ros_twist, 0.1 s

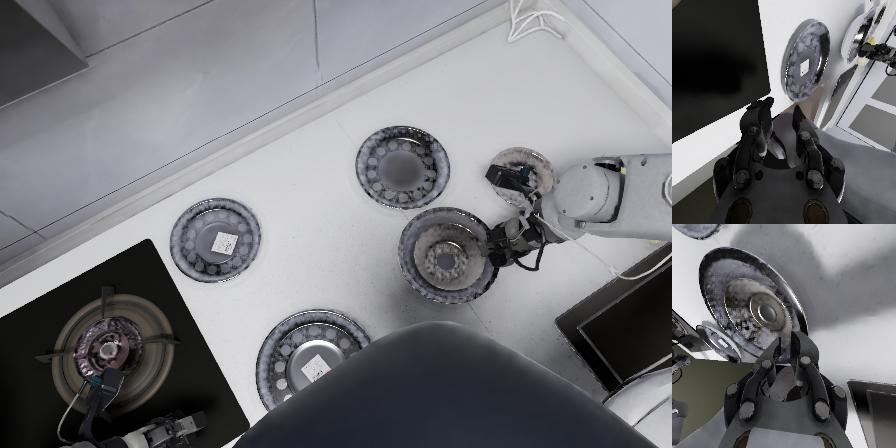R 292 -387 58, 20 35 -91, -46 -79 -41, 12. L 297 174 112, 0 -71 -71, 0 -71 71, 23. Camera 172 3 938, 32 -20 -93, -52 -85 0

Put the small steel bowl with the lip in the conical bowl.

right_twist: {linear: {x: -0.014, y: -0.019, z: 0.043}, angular: {x: 0.00, y: 0.00, z: 0.00}}
right_gripper: {position: 0.012}
left_twist: {linear: {x: 0.000, y: 0.000, z: 0.000}, angular: {x: 0.00, y: 0.00, z: 0.00}}
left_gripper: {position: 0.024}
